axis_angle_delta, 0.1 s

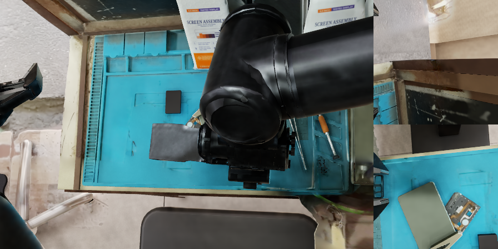R 216 -147 45, 1 1 -100, 100 -8 1, 33. L 359 234 150, 81 -9 -57, -11 -99 -1, 107. Camera 145 -197 726, 18 23 -96, 3 -97 -23

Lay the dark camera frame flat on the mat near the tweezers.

right position: -1.2 -0.1 -0.8; rotation: -0.05 0.17 0.98 4.7; gripper: 2.6
